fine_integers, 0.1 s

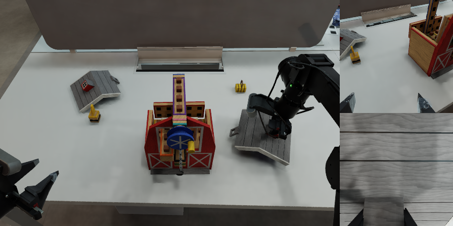R 455 -283 81, 4 11 -99, 95 -31 1, 34. L 245 297 216, 84 -45 -31, -47 -88 0, 60. Camera -1 -1 701, 64 4 -77, 2 -100 -3
45454,-28263,8125,-24892,-18048,-1521,3411,24536,29680,21586,22642,-5671,16400,5956

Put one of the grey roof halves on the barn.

45137,-26627,13639,-24511,-18458,-3890,0,24535,29680,21574,22650,-5660,16388,6032
